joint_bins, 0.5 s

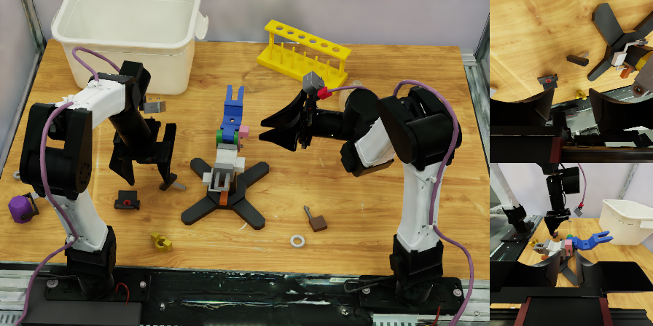R joints 22 104 35 83 -64 10, 288 -20 178, 6 99 10, 100 -6 4, 29. L joints -11 84 56 -53 11 -5, 227 224 89, 11 -22 -97, -12 -97 21, 76. Camera -668 0 1199, 64 2 -77, 3 -100 0

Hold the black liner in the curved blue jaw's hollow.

128 128 128 128 128 128 82 129 135 126 127 119 123 218
